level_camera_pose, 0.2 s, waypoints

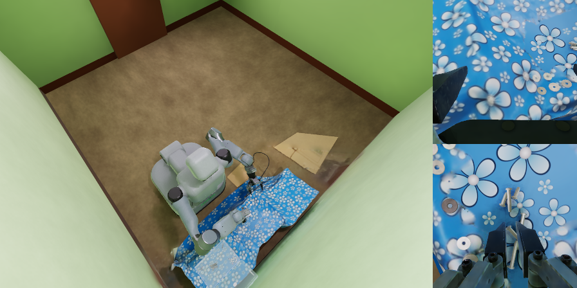R 230 1823 306, 31 94 14, 42 0 -91, 11. L 337 1752 486, 31 59 -75, -91 -4 -41, 101. Camera 1860, 0 88 48, 100 0 0
R557956326531594514542500409011 L584938371531559425409496459101

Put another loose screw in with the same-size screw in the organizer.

R561961328531594514541500409012
